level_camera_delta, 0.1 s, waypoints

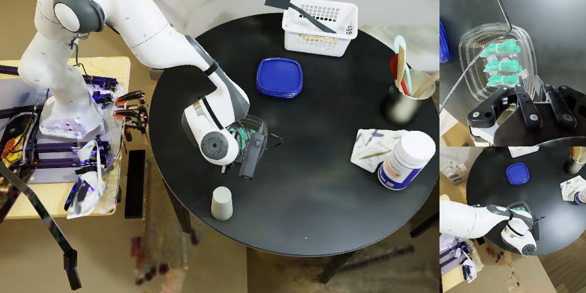R 33 1164 668, 15 89 43, -28 45 -85, 26. Camera 1241, 0 86 51, 100 1 0

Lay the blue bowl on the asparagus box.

R497485492500501500499
